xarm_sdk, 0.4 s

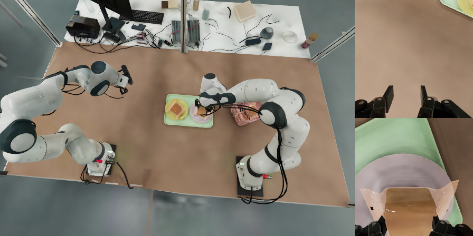R 378 -178 48, -26 -3 -97, -40 -91 13, 67. L 423 381 243, 25 -5 -97, -84 -51 -19, 46. Camera -146 -16 1266, 35 2 -94, 8 -100 1
right.set_servo_cartesian([377.5, -177.7, 48.0, 172.1, 12.7, -25.5])
right.set_gripper_position(649)
left.set_servo_cartesian([423.0, 381.1, 242.8, -168.8, -9.9, -60.6])
left.set_gripper_position(448)

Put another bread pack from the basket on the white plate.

right.set_servo_cartesian([379.6, -171.6, 44.1, 171.8, 12.5, -25.1])
right.set_gripper_position(257)
left.set_servo_cartesian([422.9, 381.0, 242.9, -168.9, -10.0, -60.6])
left.set_gripper_position(447)
